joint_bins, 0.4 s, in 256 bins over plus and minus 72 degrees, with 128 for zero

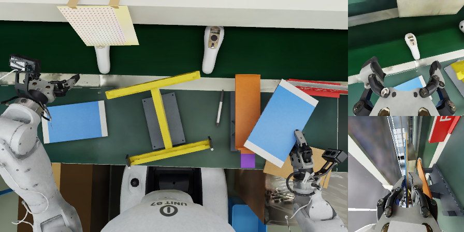R joints 25 39 -74 -110 50 -48 5, 269 -399 164, 99 16 -1, -2 6 -100, 6. L joints 88 -76 -113 -118 58 -25 -64, 459 350 214, 80 -21 -56, -25 -97 1, 120. Camera 298 -12 962, 3 1 -100, 0 -100 -1

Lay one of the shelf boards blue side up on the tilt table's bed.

177 112 100 157 142 138 176 0 128 128 128 128 128 128 128 255
